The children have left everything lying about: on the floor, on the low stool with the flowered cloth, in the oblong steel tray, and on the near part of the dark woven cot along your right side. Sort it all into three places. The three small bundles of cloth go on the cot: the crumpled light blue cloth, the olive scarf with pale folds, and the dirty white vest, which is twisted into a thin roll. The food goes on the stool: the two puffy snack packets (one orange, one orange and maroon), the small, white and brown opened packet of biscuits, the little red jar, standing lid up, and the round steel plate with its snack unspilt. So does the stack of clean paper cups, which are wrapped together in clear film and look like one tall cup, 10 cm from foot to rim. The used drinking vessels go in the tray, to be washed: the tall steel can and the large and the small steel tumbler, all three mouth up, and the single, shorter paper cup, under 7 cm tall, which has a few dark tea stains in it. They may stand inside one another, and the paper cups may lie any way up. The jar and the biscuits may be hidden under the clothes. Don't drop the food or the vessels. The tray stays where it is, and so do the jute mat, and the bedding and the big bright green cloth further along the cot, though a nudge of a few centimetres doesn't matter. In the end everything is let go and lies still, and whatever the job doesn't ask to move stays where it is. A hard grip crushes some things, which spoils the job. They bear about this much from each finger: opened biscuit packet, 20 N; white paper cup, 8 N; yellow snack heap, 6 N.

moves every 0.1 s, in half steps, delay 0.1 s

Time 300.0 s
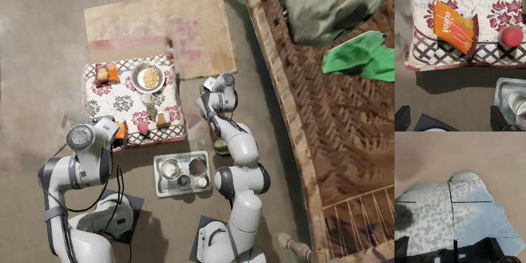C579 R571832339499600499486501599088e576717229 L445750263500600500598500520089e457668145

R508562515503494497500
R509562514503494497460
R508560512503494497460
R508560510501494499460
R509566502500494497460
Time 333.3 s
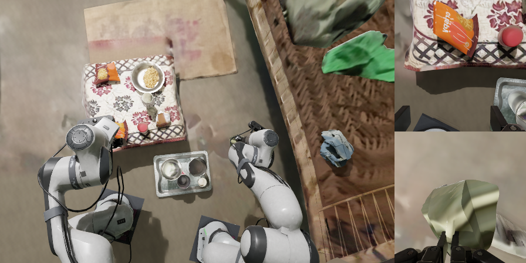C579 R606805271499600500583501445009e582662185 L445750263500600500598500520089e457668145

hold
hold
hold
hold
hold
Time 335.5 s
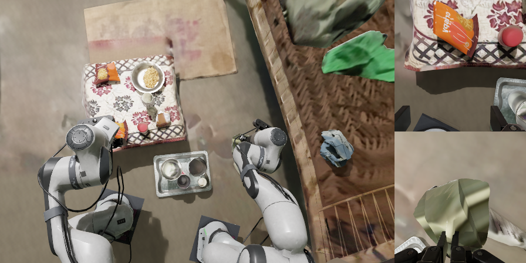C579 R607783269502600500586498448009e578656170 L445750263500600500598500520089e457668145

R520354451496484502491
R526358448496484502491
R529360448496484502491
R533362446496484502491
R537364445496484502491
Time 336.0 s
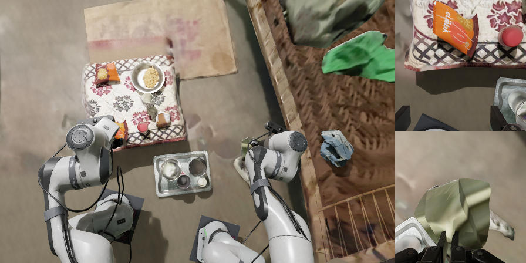C579 R613759261502600499589497454009e575653154 L445750263500600500598500520089e457668145

R541368443496482502491
R544370443497482500491
R548372441497480500491
R550374443497480500491
R554378441496480502491
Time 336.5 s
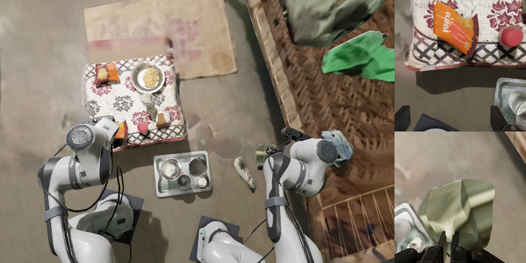C579 R622736251504600498592496461009e572653143 L445750263500600500598500520089e457668145

R560382441494478500491
R565386440496478499491
R568390443496478499491
R567400447496478499491
R563410452494478497491
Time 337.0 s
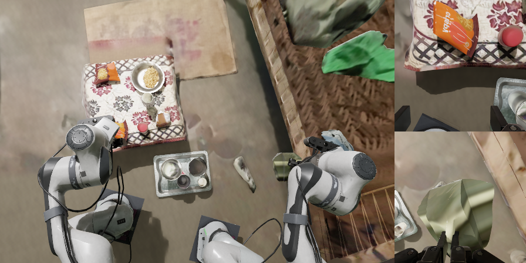C579 R635717240506600497595493470009e572654138 L445750263500600500598500520089e457668145

R560420458496478496491
R559426462496478496491
R561432463496478496491
R563434463496478499491
R569438466494478497491
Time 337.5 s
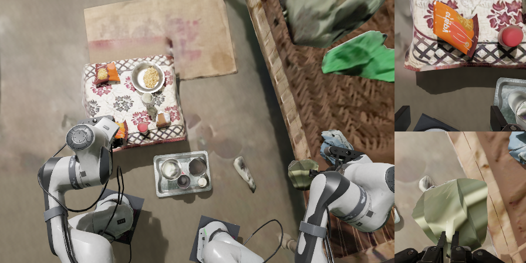C579 R648706232511599497597488479009e573654137 L445750263500600500598500520089e457668145

R574442467496478496491
R579448472496478496491
R581452476496478496491
R584458479494478495491
R588462483494478495491
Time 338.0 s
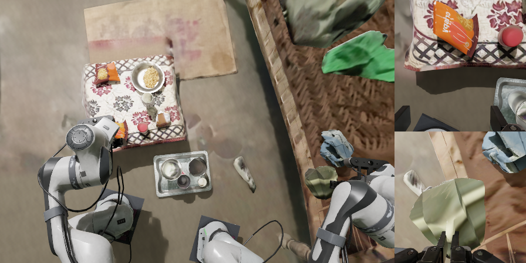C579 R663698225516599498598484489009e575654138 L445750263500600500598500520089e457668145

R592468489494476495491
R595472494495476493491
R600478500497476492491
R602482504498478490491
R604488508498478490491
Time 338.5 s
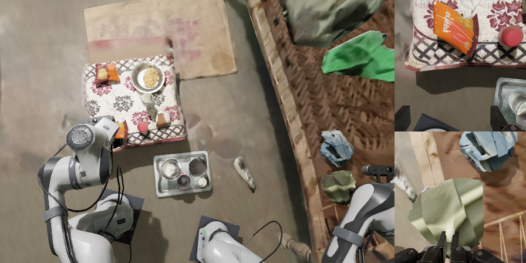C579 R679695221521598499598479499009e579654143 L445750263500600500598500520089e457668145

R604492511500478492491
R601500517500476492491
R602506522501476493491
R596512531503478494491
R595518535503478494491
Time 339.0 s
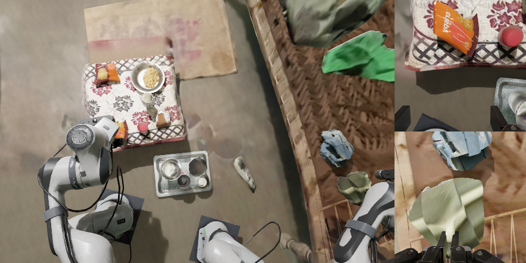C579 R697697220527596501596473509009e584654150 L445750263500600500598500520089e457668145

R594522540503478494491
R593526544503480494491
R590532547503480494491
R589534551503480494491
R585540553501480496491
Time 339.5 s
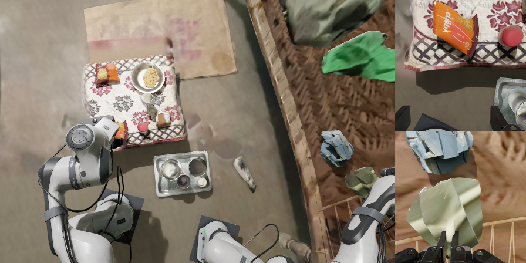C579 R714705224531595505593469518009e590656160 L445750263500600500598500520089e457668145

R583542554501482496491
R578546557501482496491
R576550559501484496491
R563556555503486497491
R550554549503490497491
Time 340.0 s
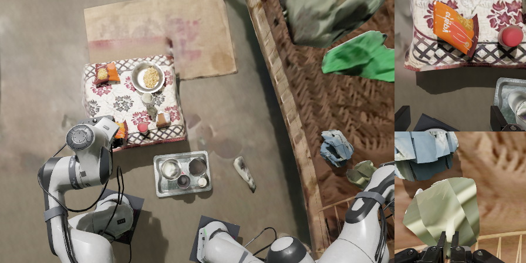C579 R725715230533594507591467524009e596659169 L445750263500600500598500520089e457668145

R537546542503492500491
R524538533503492500491
R514532529504492501491
R508528524504492501491
R505526518504492501491
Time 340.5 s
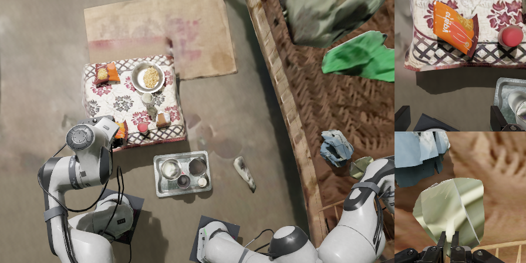C579 R730723233534594506591466524009e600662174 L445750263500600500598500520089e457668145

R501526517504492501491
R499524516504492501491
R496522516503492503491
R496522516503492503491
R497522519504492501491
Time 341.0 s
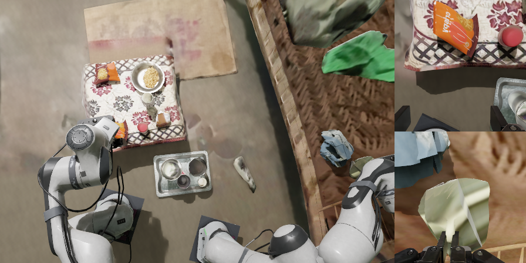C579 R730727233534594506591466524009e600662175 L445750263500600500598500520089e457668145

R497518519504492501491
R495514517504492501491
R495508517504492504540
R495504517504492504540
R495504517504492504540
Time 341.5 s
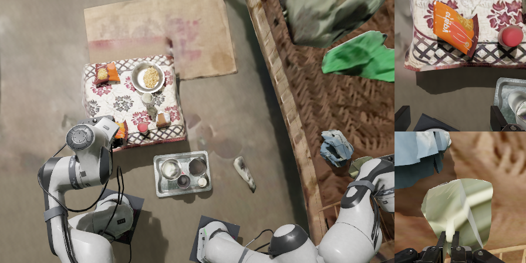C579 R731729233534594506591465524020e600662175 L445750263500600500598500520089e457668145

R495504517504492504530
R496502516503494503520
R499502510501496501510
R502500507
R503500503
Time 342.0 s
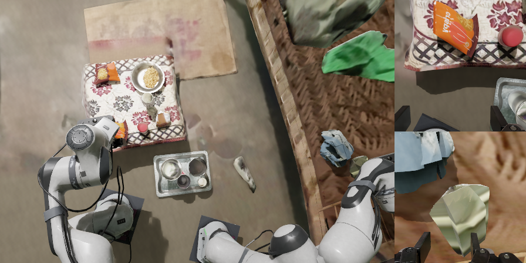C579 R730729235533594509590466527050e601662175 L445750263500600500598500520089e457668145

R504498501
R504498501
hold
hold
hold
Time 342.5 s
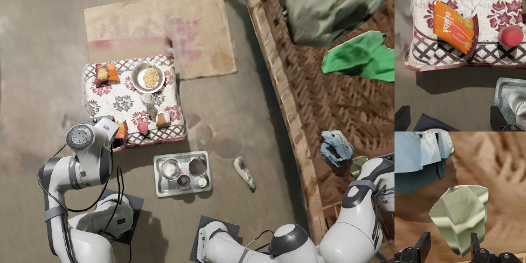C579 R730729236533594509590466527050e601663175 L445750263500600500598500520089e457668145

hold
hold
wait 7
R494492497
R491482498
R481456494
